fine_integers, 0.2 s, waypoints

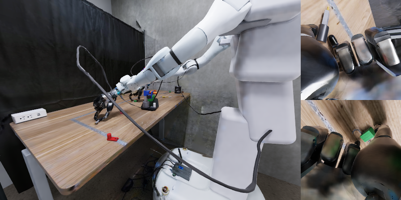R 702 -14 15, 13 -9 -99, -94 -33 -9, 44, tips -26 -134 246, -24 -190 246, -5 -143 145, 21 -137 143, 37 -147 131. L 605 434 11, -35 67 -66, 89 45 -1, 25, tips -42 149 230, -42 185 228, -20 155 132, 0 156 130, 15 166 116. Camera 20 779 294, 52 -82 -26, -84 -54 0
70238,-1361,1545,-25445,18233,-2476,4378,-2620,-13441,24585,-2429,-18995,24636,-513,-14258,14472,2061,-13749,14332,3666,-14741,13108,60484,43355,1056,-12370,-20045,-5482,2465,-4206,14937,22961,-4204,18527,22821,-1979,15468,13238,16,15575,13027,1473,16590,11579

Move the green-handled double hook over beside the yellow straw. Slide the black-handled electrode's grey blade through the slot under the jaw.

70119,-1384,1321,-25446,18244,-2470,0,-2151,-14445,24310,-2131,-18015,24418,-505,-14239,14489,2054,-13760,14316,3663,-14747,13104,60483,43353,1054,-12364,-20031,-5485,0,-3970,15446,22737,-4029,18055,22652,-1979,15469,13238,19,15571,13034,1473,16590,11579
